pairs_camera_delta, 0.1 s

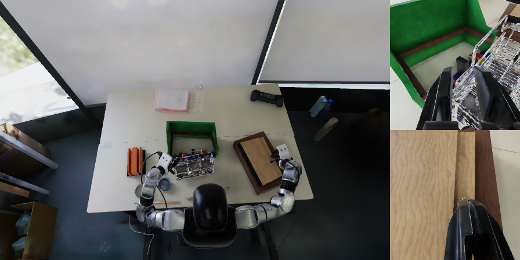R 417 135 1142, -25 -28 93, 94 -28 17, 0. L -90 137 1068, 60 -46 66, 77 54 -33, 22. Camera 1175, -2 -49 -87

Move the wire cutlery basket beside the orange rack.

R: position x=+2 y=-5 z=-4 rotation rx=+0.6 ry=+0.6 rz=-0.1 | L: position x=+6 y=+2 z=+1 rotation rx=+0.1 ry=+1.2 rz=+0.4 grip=-1
